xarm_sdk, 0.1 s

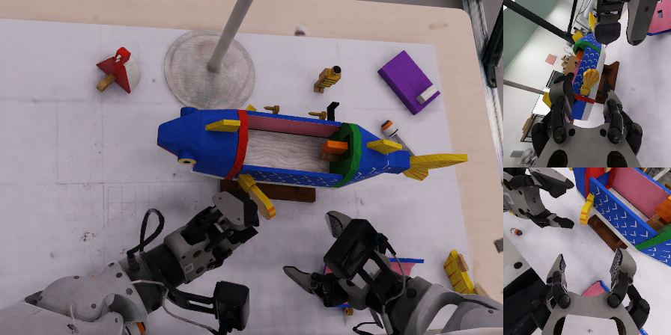R 251 -102 89, 59 59 -55, 72 -70 3, 89. L 285 -15 106, 48 -88 0, -43 -23 -87, 47. Camera 147 199 852, 26 -28 -92, -8 -96 27
right.set_servo_cartesian([250.8, -102.4, 89.3, 177.1, -56.5, 48.3])
right.set_gripper_position(628)
left.set_servo_cartesian([284.8, -14.6, 106.5, -89.9, -29.4, -151.6])
left.set_gripper_position(333)

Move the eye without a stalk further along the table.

right.set_servo_cartesian([250.7, -102.4, 89.3, 177.1, -56.6, 48.3])
right.set_gripper_position(633)
left.set_servo_cartesian([273.9, 0.4, 105.9, -90.0, -29.6, -151.6])
left.set_gripper_position(340)
